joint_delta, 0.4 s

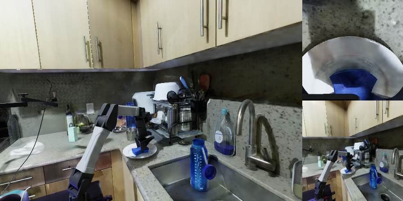R joints 27 126 113 -69 6 27, 374 195 27, 18 -3 -98, -1 -100 3, 63. Camera 31 -657 455, 46 88 -13, 88 -46 -5

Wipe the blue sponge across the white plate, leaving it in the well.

R507502503472606476499
